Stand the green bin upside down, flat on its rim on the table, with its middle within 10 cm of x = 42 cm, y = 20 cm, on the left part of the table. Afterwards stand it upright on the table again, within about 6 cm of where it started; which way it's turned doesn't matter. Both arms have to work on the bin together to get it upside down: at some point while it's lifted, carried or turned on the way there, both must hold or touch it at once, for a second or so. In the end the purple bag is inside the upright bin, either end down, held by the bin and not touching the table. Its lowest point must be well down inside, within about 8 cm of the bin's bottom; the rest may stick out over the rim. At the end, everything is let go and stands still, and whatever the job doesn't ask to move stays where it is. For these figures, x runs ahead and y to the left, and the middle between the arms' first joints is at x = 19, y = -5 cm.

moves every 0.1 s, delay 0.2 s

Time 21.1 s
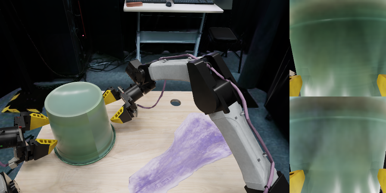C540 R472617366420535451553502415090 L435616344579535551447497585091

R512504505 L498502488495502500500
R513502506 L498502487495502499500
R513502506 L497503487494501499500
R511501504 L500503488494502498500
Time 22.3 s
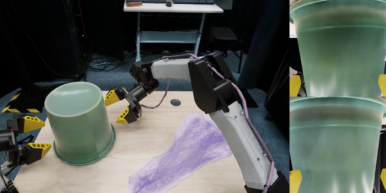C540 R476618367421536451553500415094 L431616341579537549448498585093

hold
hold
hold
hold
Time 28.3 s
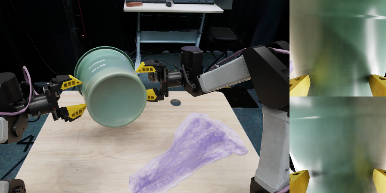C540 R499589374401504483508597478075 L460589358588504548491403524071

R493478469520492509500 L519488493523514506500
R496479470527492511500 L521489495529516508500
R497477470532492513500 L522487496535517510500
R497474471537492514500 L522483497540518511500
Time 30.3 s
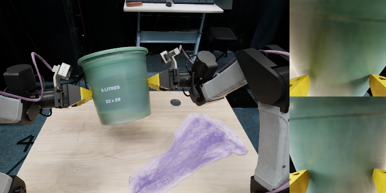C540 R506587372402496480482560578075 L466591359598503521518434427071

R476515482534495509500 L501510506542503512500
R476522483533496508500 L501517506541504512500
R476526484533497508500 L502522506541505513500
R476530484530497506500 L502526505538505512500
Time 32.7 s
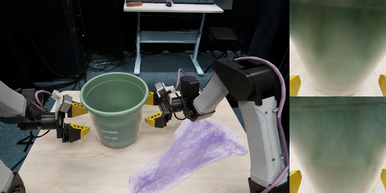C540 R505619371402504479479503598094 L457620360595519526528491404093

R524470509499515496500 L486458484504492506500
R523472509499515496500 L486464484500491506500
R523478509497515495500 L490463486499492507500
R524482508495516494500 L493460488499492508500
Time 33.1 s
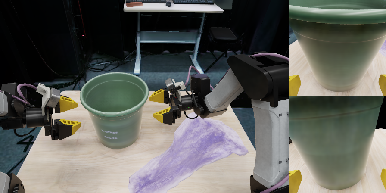C540 R513614374401506490491508599094 L453608355591522535537496407093

R525482508495516494500 L496457489500493508500
R525481507496516494500 L503458490498494509500
R526482507496516494500 L509460491495496510500
R526484505495515494500 L514462491494497511500
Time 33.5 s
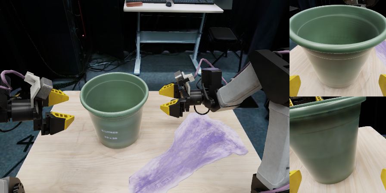C540 R520608377401511503505514599094 L451595350586529542545499410093

R526485504495516494500 L522466493493498512500
R526485504495516494500 L526471494492498513500
R526485503495516494500 L529474497491498513500
R527484503495516493500 L530478502492496513500
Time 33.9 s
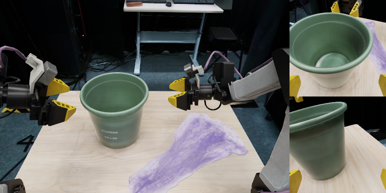C540 R528602379403516516519518597094 L457583345582541539544499410093

R528484503495516493500 L531481505494495513500
R527484503495515493500 L531485508495494512500
R526482505496515494500 L532488511496493511500
R526480505497515494500 L535488512498492510500
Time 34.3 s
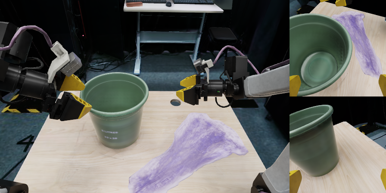C540 R537598380407522528533523591094 L470578340577556529539494408093

R527478504498515494500 L538488512500493509500
R527477504498515493500 L540489512502492507500
R528477503498516493500 L541491512503492506500
R528478502498516493500 L543492512504492505500
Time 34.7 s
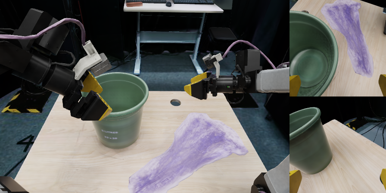C540 R545594381412529539546527584094 L482578337569569523539492408093

R528479501498516493500 L545492512505492504500
R529479501498516493500 L546493511505492503500
R529478501498516493500 L547494509505492502500
R529478499498516494500 L547498509505492502500
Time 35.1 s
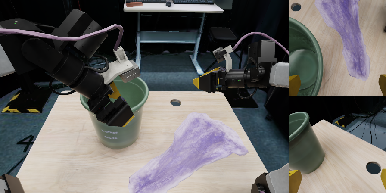C540 R553589382420536549559528576094 L495581334559578521541493409093

R529477498497516494500 L548501508505492501500
R529478498497516494500 L548503508505492501500
R529478498497516493500 L548507509505492501496
R529478496497516493500 L548509510504493500500
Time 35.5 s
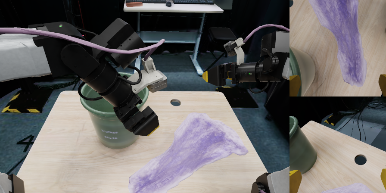C540 R561584382430542557570528566094 L507586331550584521544496410093

R529478495497516493500 L547512510504493500500
R530478494498516493500 L546515512503493500495
R530478494498516493500 L546518514503493499495
R530479494497516494500 L544520515502493499500
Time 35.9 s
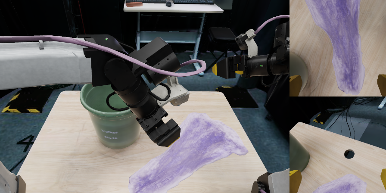C540 R570579382440549564580527554094 L517594329541588522548500413089

R530478493497516494500 L542524518502493499495
R530478493498516493500 L541525520502493498495
R530478492498516493500 L539526521502494498500
R529479492498516493500 L537527521501495497495
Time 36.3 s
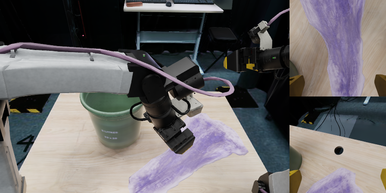C540 R578574381452555568587525542094 L526604331532592522554501416082

R528480492498516493500 L535525522501496496495
R525482492498514494500 L533522521502496495500
R522485493499513495500 L530518519502497495500
R517488495499510496500 L527510518503498494500
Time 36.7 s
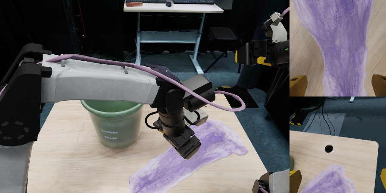C540 R586569379464560571593522529094 L531616333525595520557502418077

R514490496500509496500 L525507517503498493495
R513490497501508496500 L524506516503499493495
R513490498501508497500 L524507515503499493500
R513490499501507497500 L523507515502499494500
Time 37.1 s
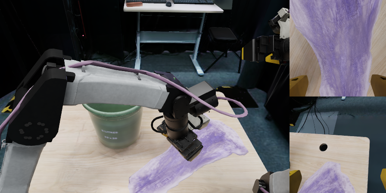C540 R590567378471563572596520522094 L534621335523596519559502419073

R512489499502507497500 L522506514502499494500
R511490500502506497500 L522505514502500493500
R510490499502506497500 L521506513503500494500
R510489500502506497500 L521506512503500494500
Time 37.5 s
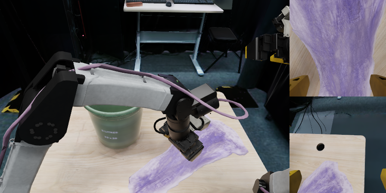C540 R593566377474565572597520518094 L535624337522596519559502420072

R508490500503505497500 L520504512503500494500
R507492500503505497500 L519501511503500493500
R506493500503504497500 L519498511503500493500
R506493501503504497500 L519498511503500493500
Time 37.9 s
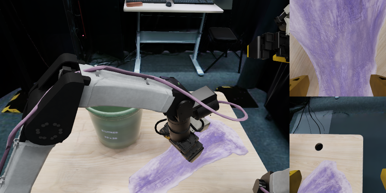C540 R594565377476565572597519515094 L536626337521596518560502420072

R505493501503503498500 L519498511503500493500
R504493501504503498500 L516499510503500494500
R503492501504502498500 L512499507502500496500
R502493500504501498500 L507499504502500497500
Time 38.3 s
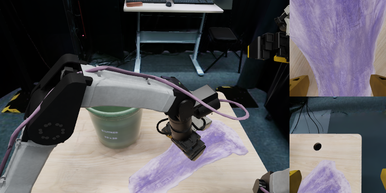C540 R595565377478566572597518513094 L538626338524595519560501420072

R501496500 L504499502
hold
R500502500
R500503500 L497501499
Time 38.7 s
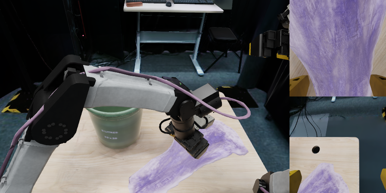C540 R595563377480564575598516513094 L541626340528594521560500420072

R499503500 L497501498
R499503500 L497501498
R499503500 L497501499
R499503500 L497501499
R499502500 L497501499
L497501499
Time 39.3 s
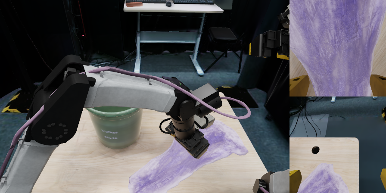C540 R595563377480563575598516513094 L541626340528594521560500420072

L498500499
hold
L500498500
L500498500
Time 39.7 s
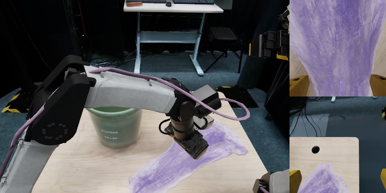C540 R595563377480564574598516512094 L541627340527594521560500420072

L500498499
L500498499
L500498500
L501513501496500505500
L502527501493500509500
L506536502493501508500
L505543503494501506500
L502536502495500504500
L504526503497500501500
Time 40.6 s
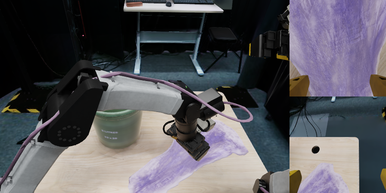C540 R595563377480564574598516512094 L542632340521596518560502420072

L506517504
L507513503
L506512503499501499460
L504512502498501499460
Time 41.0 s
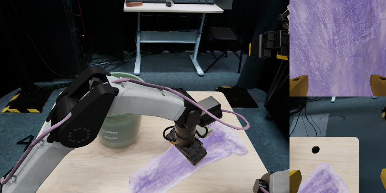C540 R595563377480564574598516512094 L542638341518597516560502420072

L504512502498501500460
L503512502498501500467
L503512502498500500475
L503511502498500500476
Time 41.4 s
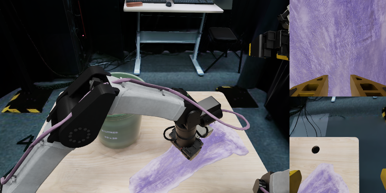C540 R595563377480564574598516512094 L542638341519597516560502420025

L502511502499500500476
L501511501
L500501501500500499490
L500490501501499498490
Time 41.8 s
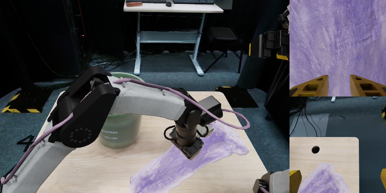C540 R595563377480564574598516512094 L543638341520597516560501420024

L496468501504497496490
L492446502507496494490
L487425502510494491490
L489430502509495491490
L486426502510494490490
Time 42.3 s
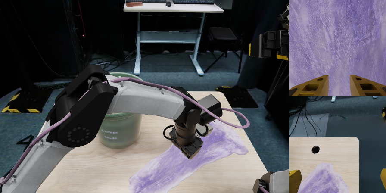C540 R595563377480564574598516512094 L542635341521596518561502421024

L481431501510494491490
L475429501510493492490
L472420502511493491490
L471415503512492489490
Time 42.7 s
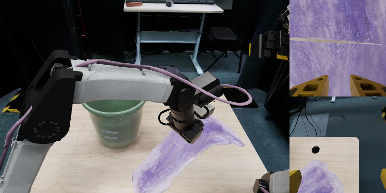C540 R595563377480564574598516512094 L540615343530592527564502423024

L468415505513492489490
L467417506513492489490
L465418508513492489490
L464416509513492488490
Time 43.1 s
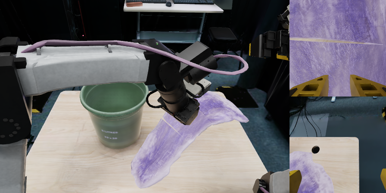C540 R595563377480564574598516512094 L533594343537585537568503426024

L472435506510494491490
L469435506511494491490
L466435506511495491490
L459428509513494489490
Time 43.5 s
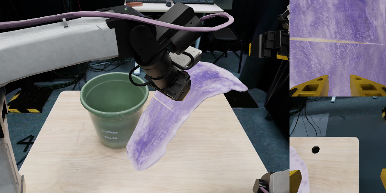C540 R595563377480564574598516512094 L526575347542578547572503431024

L466437507512495490490
L463433507513495489490
L461434510514495489490
L455431515516494488490
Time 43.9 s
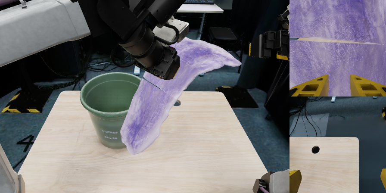C540 R595563377480564574598516512094 L518561350546570555575502434024

L450427522519493486490
L463440513516495488490
L466439516518495486490
L472447519519496486490
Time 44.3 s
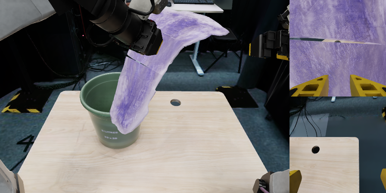C540 R595563377480564574598516512094 L507547357546560565580503440024

L472449525521496485490
L473453525520496485490
L480457522520498486490
L486461519519500486490
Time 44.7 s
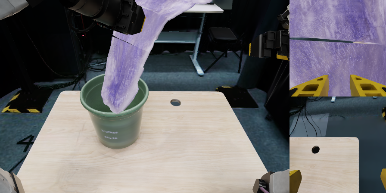C540 R595563377480564574598516512094 L497538366546547575584504446024

L488465515518500487490
L490465511516500488490
L491463506516501489490
L493464500513501490490
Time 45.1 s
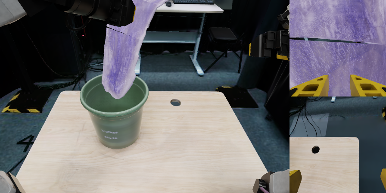C540 R595563377480564574598516512094 L493535376546535582587503450024

L492468498512501491490
L493471497511501491490
L491474498511501492490
L491474498511501492490
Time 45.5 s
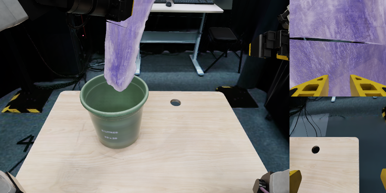C540 R595563377480564574598516512094 L492532380547527584587502451024

L491473497511501492490
L492472496511501492490
L493472493510501493490
L495472490509501494490
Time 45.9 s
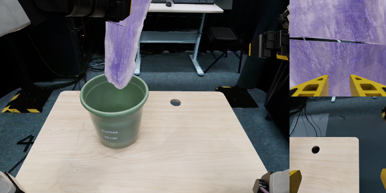C540 R595563377480564574598516512094 L490532383547524585588501452024

L495473489509501495490
L495475488508501495490
L495476488507501495490
L495477488507501495490
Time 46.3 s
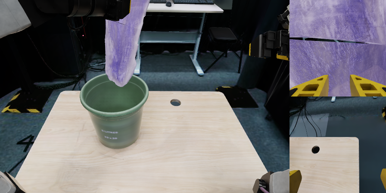C540 R595563377480564574598516512094 L490531384547521586588501452024

L496479490506501496490
L498486493504501497490
L501496498
L502503501
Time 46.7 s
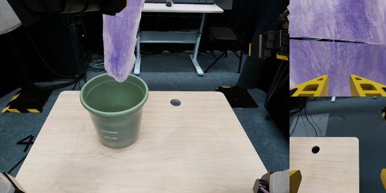C540 R595563377480564574598516512094 L488526381548514587588500452024

L502505502
L502505502
L502505502
L501505502
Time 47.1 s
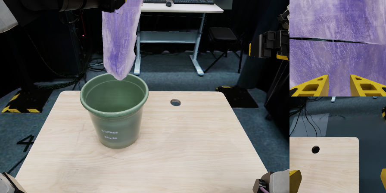C540 R595563377480564574598516512094 L488524380548512587587500451024

L501505502
L501505502
L501505502
L501504502
L501503501
L500502500
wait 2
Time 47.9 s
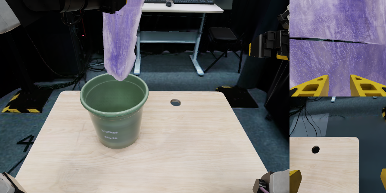C540 R595563377480564574598516512094 L488525381548513587587500451024

hold
hold
hold
hold
hold
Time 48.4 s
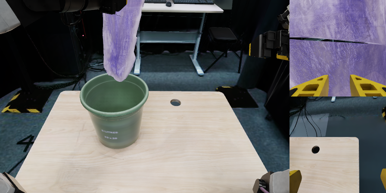C540 R595563377480564574598516512094 L488526381548514586587500451024

hold
L501513500499500501490
L501527501497500502490
L501539502496500502490
L500536502497500501490
L499525500500500499490
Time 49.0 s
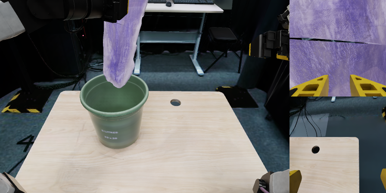C540 R595563377480564574598516512094 L489534382548520586587501451024

L499519500501500498490
L499518500502500497490
L500521501501500497490
L499510501502499497490
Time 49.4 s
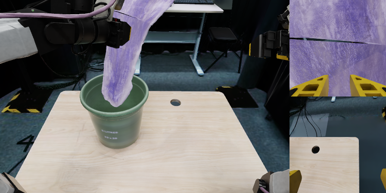C540 R595563377480564574598516512094 L490551382547530583587502450024

L499510502502499497490
L499512503502499497490
L500523504500499497490
L500529504499499498490
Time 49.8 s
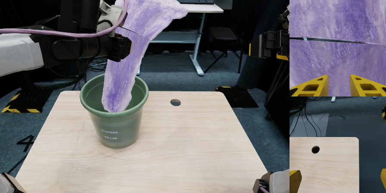C540 R595563377480564574598516512094 L490561382547534582587502450024

L500529506499499498490
L501522507
L501524508500498498490
L501526508499498498490
